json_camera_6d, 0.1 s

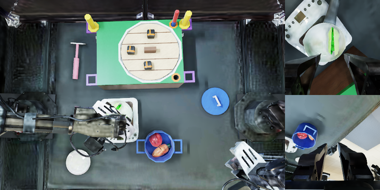R 263 212 576, -28 30 91, 58 81 -9, 20. L -100 69 720, -15 -4 99, -77 -63 -14, 46. Camera 851, -1 -11 -99
{"right": {"position": [0.263, 0.212, 0.576], "rotation": [0.767, -0.503, 0.399, 0.579, 0.810, -0.093], "gripper": 0.020}, "left": {"position": [-0.100, 0.069, 0.720], "rotation": [-0.627, 0.777, -0.059, -0.765, -0.629, -0.139], "gripper": 0.046}}

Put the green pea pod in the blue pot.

{"right": {"position": [0.264, 0.212, 0.576], "rotation": [0.767, -0.503, 0.399, 0.580, 0.810, -0.093], "gripper": 0.021}, "left": {"position": [-0.106, 0.068, 0.753], "rotation": [-0.634, 0.770, -0.076, -0.753, -0.637, -0.165], "gripper": 0.046}}
